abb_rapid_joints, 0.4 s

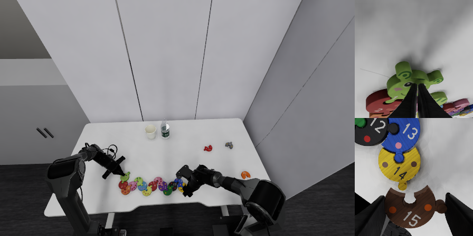R joints 44 93 -44 -1 40 1, 202 -112 50, 11 11 -99, 67 -74 -1, 60. L joints 13 117 -65 -31 65 -9, 303 268 27, -19 -51 -84, 67 -69 27, 0. Camera -81 -15 880, 69 -4 -72, -5 -100 1
T_ROB_R: MoveAbsJ [44.4,92.9,-44.1,-1.0,39.6,1.3], vmax, fine, tool0;
T_ROB_R: g_MoveTo 60.4;
T_ROB_L: MoveAbsJ [12.9,117.3,-64.9,-31.1,65.0,-9.1], vmax, fine, tool0;
T_ROB_L: g_MoveTo 0.0;

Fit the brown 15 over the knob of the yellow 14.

T_ROB_R: MoveAbsJ [46.1,94.1,-43.3,-1.9,37.1,3.8], vmax, fine, tool0;
T_ROB_R: g_MoveTo 49.9;
T_ROB_L: MoveAbsJ [12.7,117.4,-64.4,-30.4,64.2,-9.3], vmax, fine, tool0;
